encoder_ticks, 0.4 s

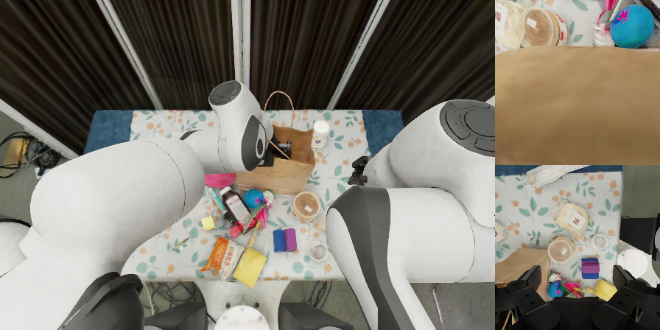R joints 0 -41 0 -153 -1 113 45, 337 -253 329, 3 -2 -100, -100 0 -3, 85. L joints -24 22 -7 -117 -31 145 139, 521 -109 145, -2 -37 -93, 16 91 -37, 48. Camera 200 -37 872, 38 1 -92, 0 -100 -2
2043,1577,2053,310,2039,3335,2563,85,1777,2300,1971,714,1696,3699,3628,48

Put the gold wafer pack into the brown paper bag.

2043,1577,2053,310,2039,3335,2563,85,1777,2307,1971,726,1699,3692,3626,48
